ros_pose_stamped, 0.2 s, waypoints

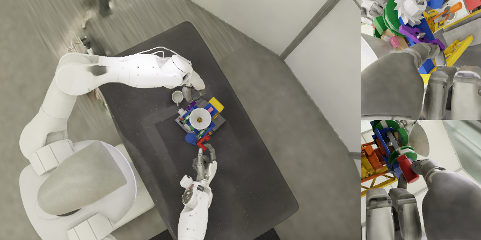R 488 -86 269, 14 92 36, -70 -17 69, 16, tips -45 -86 192, -43 -108 192, -23 -77 97, -4 -81 91, 15 -88 82. L 556 100 282, -32 -40 -86, 89 19 -42, 0, tips -37 93 189, -37 99 188, -21 75 100, -1 76 94, 18 83 84. Camera 385 -87 1322, 8 14 -99, 87 -50 0
right_pose: {position: {x: 0.4881, y: -0.0861, z: 0.2687}, orientation: {x: -0.162, y: 0.541, z: 0.747, w: 0.352}}
right_gripper: {position: 0.0157}
right_thumb: {thumb_x: -0.0452, thumb_y: -0.0858, thumb_z: 0.1922}
right_index: {index_x: -0.0427, index_y: -0.1075, index_z: 0.1923}
right_middle: {middle_x: -0.0231, middle_y: -0.0774, middle_z: 0.0967}
right_ring: {ring_x: -0.0036, ring_y: -0.0805, ring_z: 0.0908}
right_little: {little_x: 0.0155, little_y: -0.0877, little_z: 0.0820}
left_pose: {position: {x: 0.5556, y: 0.1003, z: 0.2819}, orientation: {x: -0.578, y: -0.772, z: 0.266, w: 0.007}}
left_gripper: {position: 0.0000}
left_thumb: {thumb_x: -0.0366, thumb_y: 0.0934, thumb_z: 0.1890}
left_index: {index_x: -0.0373, index_y: 0.0986, index_z: 0.1881}
left_middle: {middle_x: -0.0206, middle_y: 0.0754, middle_z: 0.1005}
left_ring: {ring_x: -0.0010, ring_y: 0.0761, ring_z: 0.0942}
left_little: {little_x: 0.0182, little_y: 0.0828, little_z: 0.0845}

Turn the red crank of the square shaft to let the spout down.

right_pose: {position: {x: 0.4863, y: -0.0870, z: 0.2818}, orientation: {x: -0.162, y: 0.542, z: 0.746, w: 0.351}}
right_gripper: {position: 0.0081}
right_thumb: {thumb_x: -0.0454, thumb_y: -0.0852, thumb_z: 0.1925}
right_index: {index_x: -0.0427, index_y: -0.1076, index_z: 0.1923}
left_pose: {position: {x: 0.5556, y: 0.1003, z: 0.2819}, orientation: {x: -0.578, y: -0.771, z: 0.266, w: 0.007}}
left_gripper: {position: 0.0001}
left_thumb: {thumb_x: -0.0367, thumb_y: 0.0932, thumb_z: 0.1892}
left_ring: {ring_x: -0.0010, ring_y: 0.0761, ring_z: 0.0943}
